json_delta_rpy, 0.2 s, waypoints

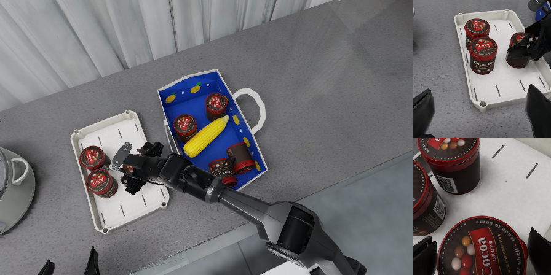R 470 86 68, 53 44 -72, 64 -76 1, 75. L 270 235 204, 83 -18 -52, -22 -98 -1, 75. Camera 162 -7 793, 39 -15 -91, -39 -92 -1

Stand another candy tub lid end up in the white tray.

{"right": {"position": {"x": -4.5, "y": -1.8, "z": -2.8}, "rotation": {"roll": -1.0, "pitch": 1.4, "yaw": 0.4}, "grip": 0.76}, "left": {"position": {"x": -0.2, "y": 0.0, "z": 0.0}, "rotation": {"roll": -0.1, "pitch": 0.0, "yaw": 0.0}}}
